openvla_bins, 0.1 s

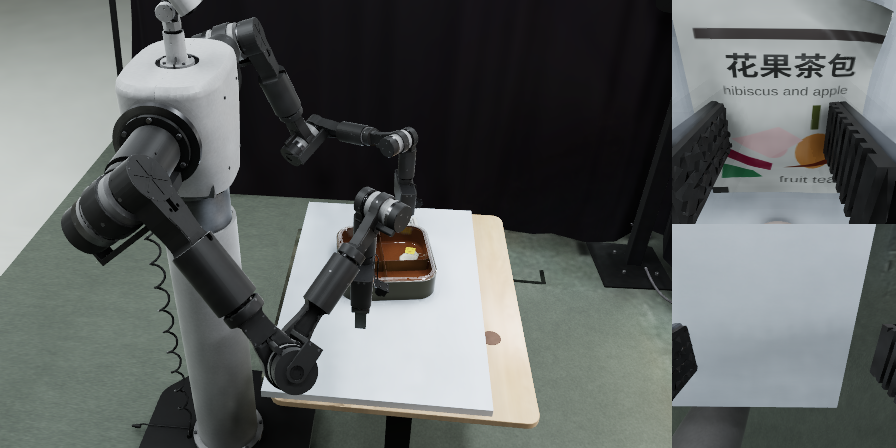R 57 188 1475, -1 82 57, -10 57 -82, 80. L 201 -9 2033, 0 82 57, 6 57 -82, 41. Camera 1159, 0 -83 -56

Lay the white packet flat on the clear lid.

128 128 128 128 128 128 255 125 117 116 129 128 128 103
